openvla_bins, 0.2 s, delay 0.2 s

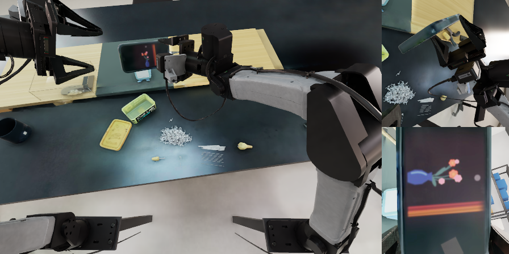R -84 -218 509, -86 -35 37, 5 -78 -62, 77. L -209 -159 348, 71 -15 69, 56 -48 -68, 95. Camera 518, -1 -44 -90

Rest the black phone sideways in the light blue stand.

116 129 141 129 150 138 93 128 128 128 128 129 128 250
